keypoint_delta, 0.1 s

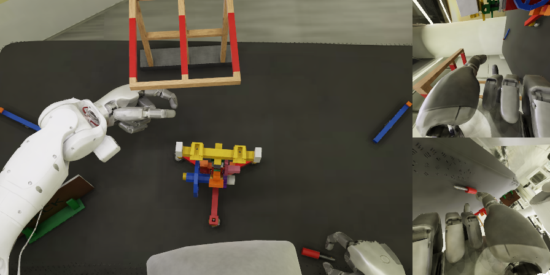R 273 965 48, -52 84 12, -26 -2 -97, 27, tips -49 -73 197, -46 -106 197, -28 -73 100, -8 -77 94, 10 -85 84. L -72 816 338, 97 13 -20, 7 65 76, 25, tips -48 76 193, -47 108 191, -28 77 99, -7 79 94, 11 85 83. Camera 1015, 0 95 32, 100 0 0

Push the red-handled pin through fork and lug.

R500500501501500504499500495i500500500m500500500 L500500500500503504500497497t500501500i500499500m500500500r500500500
